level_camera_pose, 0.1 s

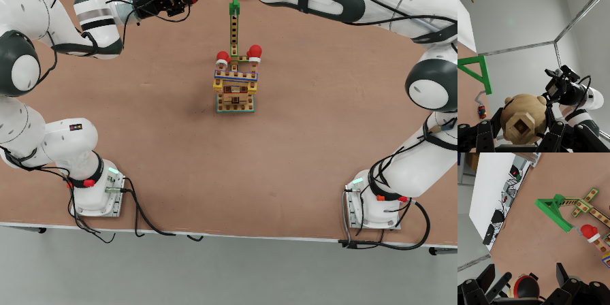R -21 643 808, -46 79 41, 48 61 -64, 89. L -124 682 785, 97 -20 11, -17 -96 -22, 66. Camera 1138, -1 93 36, 100 1 0
R495661452454579541548561436089 L469671446597480511483404478066

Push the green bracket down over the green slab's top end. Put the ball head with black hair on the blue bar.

R490654444437573525515544412089 L467667444596477515481404479025
